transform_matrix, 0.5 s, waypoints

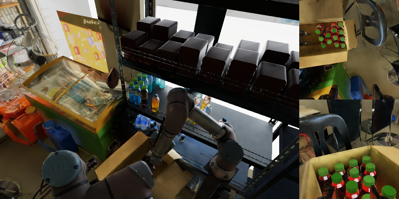R 401 40 -179, 17 79 -59, 96 -27 -9, 58. L 313 387 418, 41 -5 -91, 5 100 -3, 57. Camera -67 361 1055, 56 -48 -67, -65 -76 0
right matrix: 0.233 0.958 0.170 0.401 0.550 -0.274 0.789 0.040 0.802 -0.091 -0.590 -0.179; gripper: 0.058
left matrix: -0.909 0.048 0.414 0.313 0.031 0.998 -0.048 0.387 -0.415 -0.031 -0.909 0.418; gripper: 0.057

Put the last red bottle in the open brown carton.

right matrix: 0.211 0.889 0.406 0.395 0.484 -0.455 0.747 0.054 0.849 0.039 -0.527 -0.095
left matrix: -0.909 0.048 0.413 0.313 0.031 0.998 -0.047 0.387 -0.415 -0.030 -0.910 0.418; gripper: 0.058
